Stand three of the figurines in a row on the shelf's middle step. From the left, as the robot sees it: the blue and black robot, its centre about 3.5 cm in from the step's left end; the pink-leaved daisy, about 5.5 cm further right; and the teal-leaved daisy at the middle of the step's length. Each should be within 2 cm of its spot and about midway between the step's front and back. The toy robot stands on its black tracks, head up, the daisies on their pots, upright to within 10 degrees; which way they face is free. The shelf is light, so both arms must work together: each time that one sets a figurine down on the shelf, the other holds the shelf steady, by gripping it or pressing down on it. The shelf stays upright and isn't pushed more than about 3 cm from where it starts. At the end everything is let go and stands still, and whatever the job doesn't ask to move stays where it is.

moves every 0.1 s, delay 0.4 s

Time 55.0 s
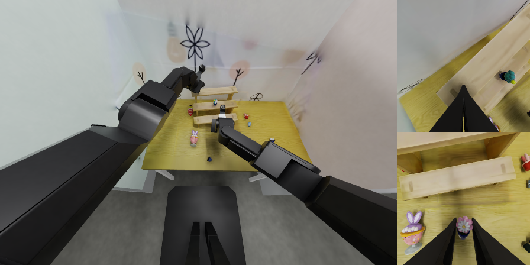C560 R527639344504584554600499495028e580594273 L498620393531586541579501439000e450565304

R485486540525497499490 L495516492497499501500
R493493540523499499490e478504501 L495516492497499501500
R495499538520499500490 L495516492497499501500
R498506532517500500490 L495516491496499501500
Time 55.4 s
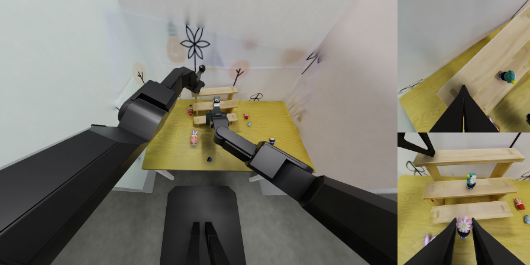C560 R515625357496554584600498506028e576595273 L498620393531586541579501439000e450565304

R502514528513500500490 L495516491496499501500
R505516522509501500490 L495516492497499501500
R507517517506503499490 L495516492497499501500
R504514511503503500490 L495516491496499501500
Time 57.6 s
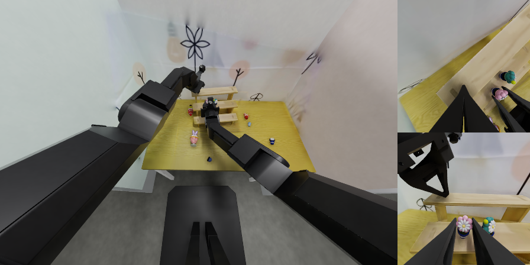C560 R511625379490506599599495510028e561595277 L498620393531586541580501439000e450566304

R501507499 L495516492496499501500
R502507498 L495516492496499501500
R502508498 L495516492497499501500
R502509497 L495516492497499501500
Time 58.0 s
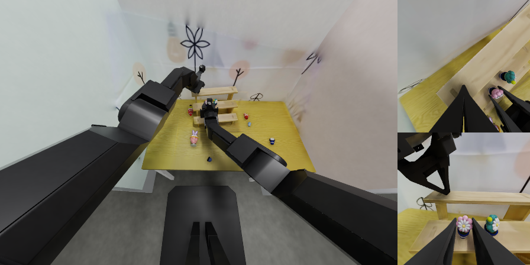C560 R510627379490506599599495510028e559595278 L498620393531586541580501439000e450566304

R500500500500500500490 L495516492496500501500
L495516492496499501500
L494516492496499502500
L495516491497499501500
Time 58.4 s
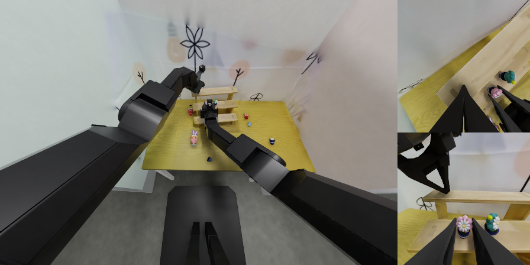C560 R510627379490504599599496510028e559595278 L498620393531586541580501439000e450565304

L495516492497499501500
R500500500500500500514 L495516492497499501500
R500500500500500500514 L495516491497499501500
R500501500500500500513 L495516491496499501500
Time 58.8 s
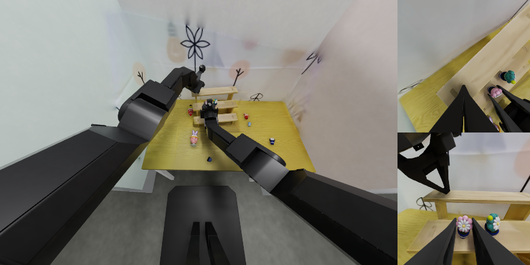C560 R510627379490504599599496510028e559595278 L498620393531586541579501439000e450565304

L495516492496499501500
L495516492496499501500
L494516492496499501500
L495516492497499501500
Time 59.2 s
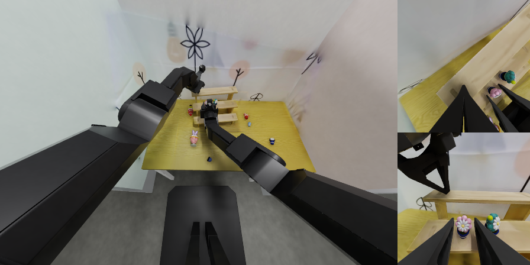C560 R510627379490504599599496510040e559595278 L498620393531586541580501439000e450565304

R500497494 L494516492497499501500
R501494488 L495516492496499501500
R500488476 L495516491496499501500
R503490465 L495516492497499501500
R503495467499498500500 L495516492497499501500
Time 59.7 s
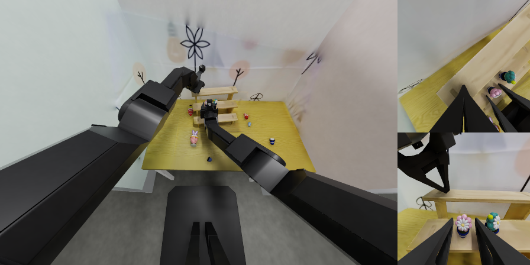C560 R510628379491505599599495510040e559596277 L498620393531586541580501439000e450565304

R500494475498498500500 L495516491496499501500
R499489484499498500500 L495516492496499501500
R500489486498499500500 L495516492497500501500
R510494479492504499500 L495516492497499501500
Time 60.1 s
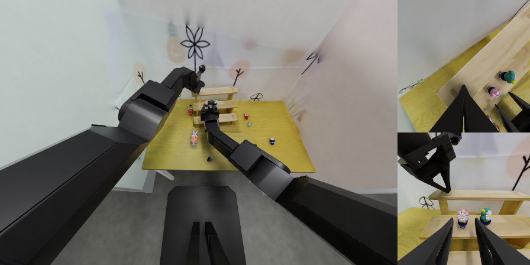C560 R512627370492508599600497508040e563599272 L498620393531586541580501439000e450565304

R516500469486508499500 L494516492496499502500
R523500459483511501517 L495516491496499501500
R528498456481514503517 L495516492497499501500
R535499455481514504513 L495516492497499501500
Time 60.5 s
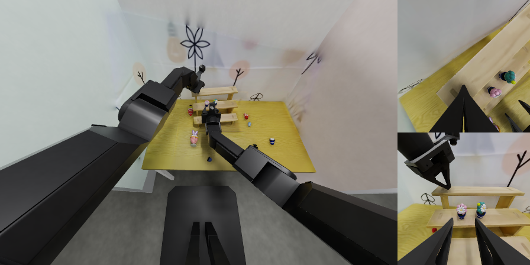C560 R514626365496518598600497504040e568601267 L498620393531586541580501439000e450565304

R538501456482514505505 L495516491496499501500
R546505456482515506500e526501480 L495516491496499501500
R548509457482516507500e527500478 L495516492497499501500
R553513458481518509500 L495516492497499501500
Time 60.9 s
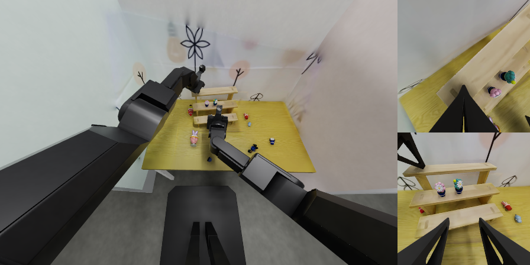C560 R527630349517548586598497483057e574602261 L498620393531586541580501439000e450565304

R558512463482518509500 L494516491496499501500
R560512468484519510500e528497474 L494516491496499501500
R557516469484519512500e523499470 L495516492496499501500
R551519472488520510500 L495516492497499501500
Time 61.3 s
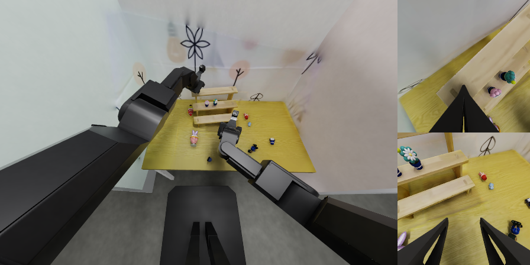C560 R546636331528574560592497460059e582602255 L498620393531586541580501439000e450565304

R546516480493518505500 L495516492497499501500
R538515488497515501500 L494516491496499501500
R531517490498513499500e487509481 L495516491496499501500
R520516491498511499500e482511484 L495516492497499501500
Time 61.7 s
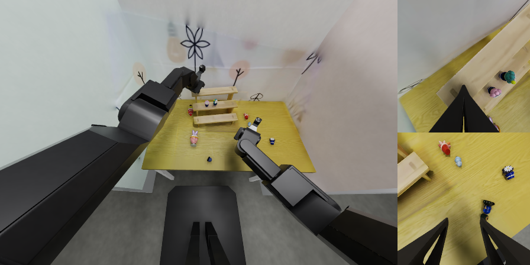C560 R567643320528590533578499437059e590601247 L498620393531586541580501439000e450565304

R509514492498510501500 L494516492497499501500
R503508495498504500500 L495516492496499501500
R506503497 L495516491496499501500
R503501498 L494516492496499501500
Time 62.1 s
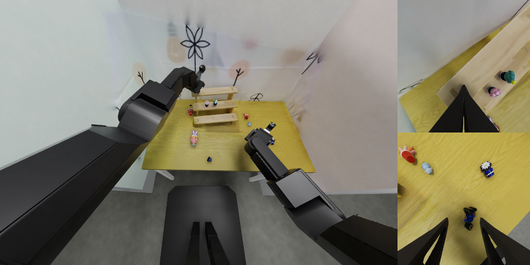C560 R579647318532591527566499425059e591602243 L498620393531586541580501439000e450565304

R503500498 L495516492497499501500
R503500498 L494516492497499501500
R503500498e498501496 L495516491496499501500
R502500499e497501496 L495516492496499501500
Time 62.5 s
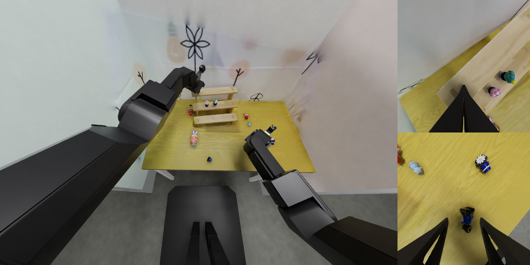C560 R580649317533591524562498422059e587604241 L498620393531586541580501439000e450565304

R501501498 L495516492497499501500
R498502497 L495516492497499501500
R499502498 L494516492496499501500
L495516491496499501500
L495516492497499501500
L495516492497499501500
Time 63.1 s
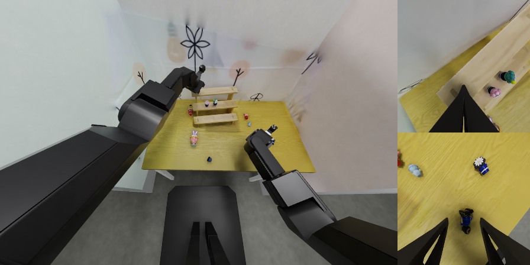C560 R581649317534591524561498421059e587604241 L498620393531586541580501439000e450565304

L495516491496499501500
L495516491496499501500
L495516492497499501500
L495516492497499501500
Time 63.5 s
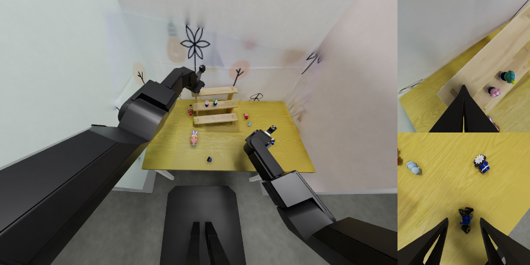C560 R580650317534591524562498421059e586605240 L498620393531586541580501439000e450565304

R497506496500499500500 L495516491496499501500
R495514492500498500500 L495516491496499501500
R493522488 L495516492497499501500
R494524488499499502500 L495516492497499501500
R497519495e486505489 L495516491496499501500
R499516497 L495516491496499501500
R500512499 L494516492497499501500
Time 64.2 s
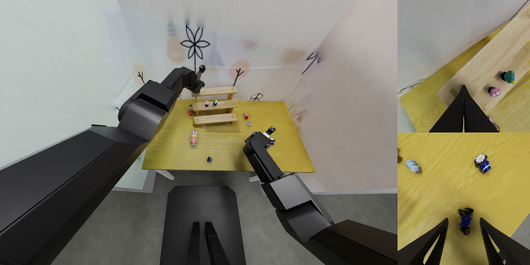C560 R579654315534590525563498423059e584606237 L498620393531586541580501439000e450565304

R500509499 L495516492497499501500
R500505499499500500460 L495516491496499501500
R498502499499500501460 L495516491496499501500
R498501500500500501460 L495516492497499501500
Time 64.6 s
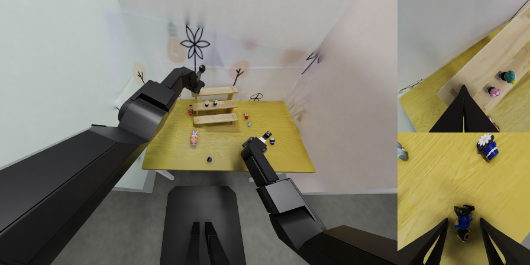C560 R579660314533591526564498423059e580608234 L498620393531586541580501439000e450565304

R499500500500500500468 L494516492497499501500
R499500499500500501468 L495516491496499501500
R499500500500500501468 L495516492496499501500
R499492500 L495516492497499501500
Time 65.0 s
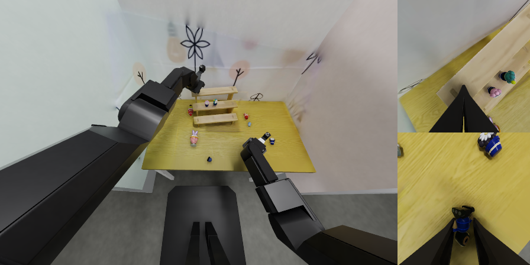C560 R579661314533591526564498423033e579608234 L498620393531586541580501439000e450565304

R499484500 L495516491496499501500
R500471503 L495516491496499501500
R502459507503498498490 L495516492497499501500
R503467511504498498490 L495516492497499501500
R501481512505498499490 L495516491496499501500
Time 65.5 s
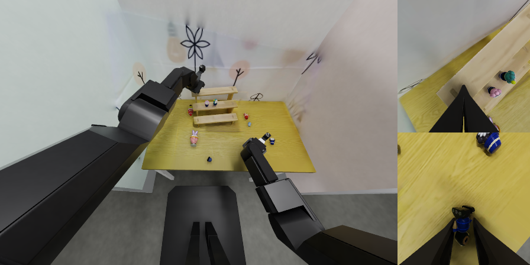C560 R578661313532592523563498422033e580608234 L498620393531586541580501439000e450565304

R499488511504499499490e498500502 L495516491496499501500
R498490508503499500490 L495516492497499501500
R498492507 L495516492497499501500
R498493506 L495516491496499501500
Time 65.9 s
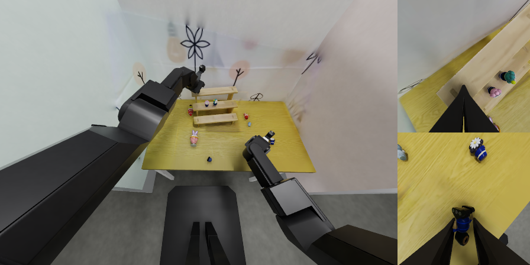C560 R579653311533592521563496422033e585606235 L498620393531586541580501439000e450565304

R499494505 L495516491496499501500
R499495504 L495516492497499501500
R499497504 L495516492497499501500
R500498503 L495516491496499501500
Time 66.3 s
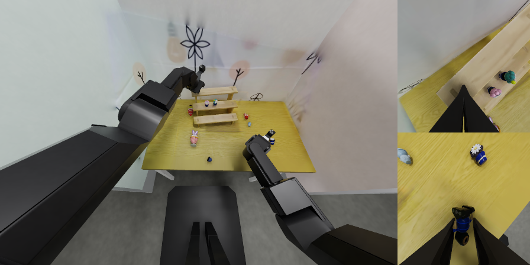C560 R579652312534591523563496423033e584606235 L498620393531586541580501439000e450565304

L495516491496499501500
L495516492497499501500
L495516492497499501500
R493496499500490497490 L495516491496500501500
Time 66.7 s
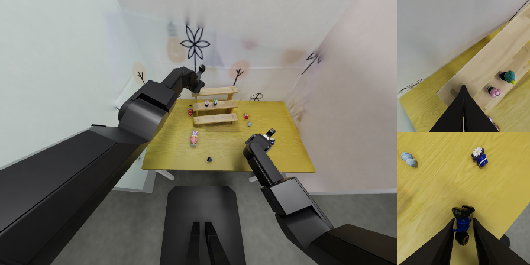C560 R579651313533591524563497423033e584606235 L498620393531586541580501439000e450565304

R487492499500480493490 L495516491496499501500
R482488499498468487490 L494516492497499501500
R484489496496461483490 L494516492497499501500
R482489500496459481490 L495516492496499501500
R479487503497460481490 L495516491496499501500
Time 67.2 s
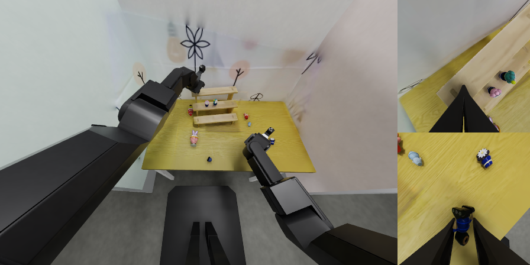C560 R574648315532590530573497431033e587605236 L498620393531586541580501439000e450565304

R474486508497461481490 L495516492497499501500
R474481516499461480490 L495516492497499501500
R472480520500461479490e514484529 L494516492496499501500
R472482519500462478490e511484530 L495516491496499501500
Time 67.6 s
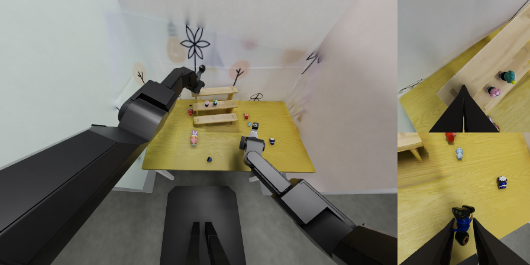C560 R566645315532585542595474481033e597600239 L498620393531586541580501439000e450565304

R470484520500463478490 L495516492497499501500
R470482524502462476490 L495516492497499501500
R470481527504463475490 L495516491496499501500
R469484527504463474490 L495517491496499501500
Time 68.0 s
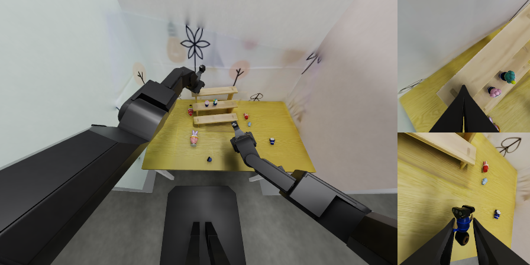C560 R555639322527578556583452527033e603594249 L498620393531586541580501439000e450565304

R470488528504464473490 L495516492497499501500
R472489531506466472490 L494516492497499501500
R473492534507468471490e484475543 L494516491496499501500
R469494533507468472490e478475542 L495516491496499501500
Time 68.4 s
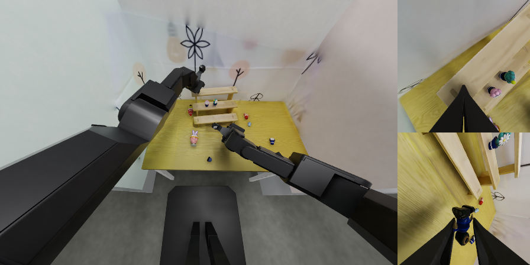C560 R537630332513569572531429563033e603585267 L498620393531586541580501439000e450565304

R469496532509470473490 L495516492497499501500
R473496534511471471490 L495516492497499501500
R475499536512473469490 L495516491496499501500
R473499539514475468490 L495516492496499501500
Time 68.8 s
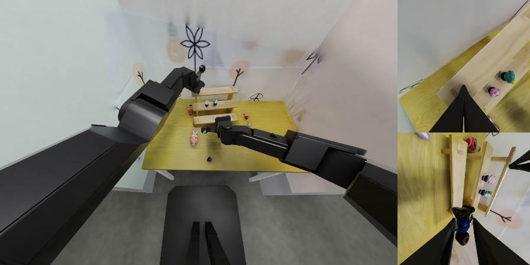C560 R523625344497559581471422555033e597574285 L498620393531586541580501439000e450565304

R475502540516480465490 L495516492497499501500
R477505541518483463490 L495516492497499501500
R481510537515486464490 L495516492496499501500
R488511535513489466490 L495517491496499501500
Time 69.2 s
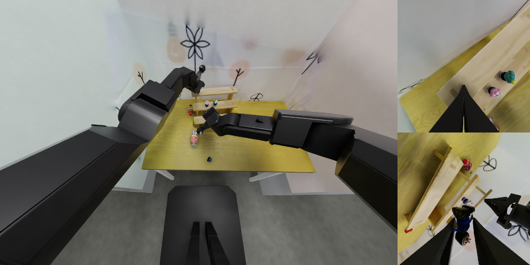C560 R508621357482547586425436519033e583563301 L498620393531586541580501439000e450565304

R497510531511492471490 L494516491496499501500
R503508527508494476490 L495516492497499501500
R506507521505496482490 L495516492497499501500
R507504518505498486490e488504498 L495516491496499501500
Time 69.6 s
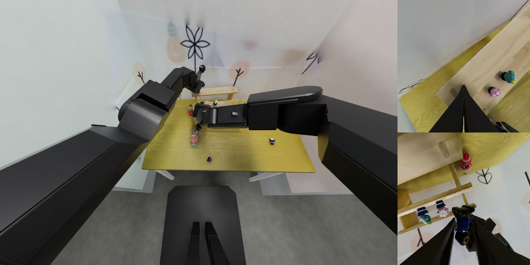C560 R496622369479537590404476488033e562553310 L498620393531586541580501439000e450565304

R507501513504499492490e497506498 L495516491496499501500
R510504506501503499490 L495516492497499501500
R509508500 L495516492497499501500
R508508500 L495516492496499501500
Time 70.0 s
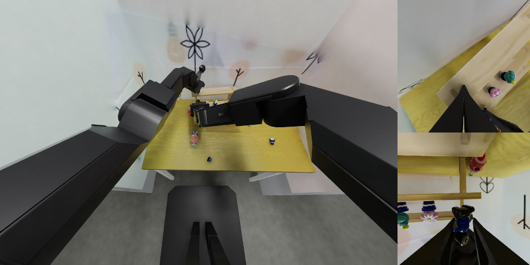C560 R494624376480535591403504477033e550550312 L498620393531586541580501439000e450565304

R508506501 L495516491496500501500
R508505502 L495516492497499501500
R507504502 L494516492497499501500
R504502502 L495516491496499501500
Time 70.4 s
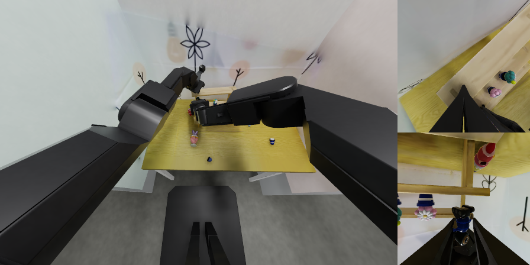C560 R494623377481534592403504478033e549551311 L498620393531586541580501439000e450565304

R502501501 L494516491496499501500
L495516492497499501500
L495516492497499501500
L494516492496499501500
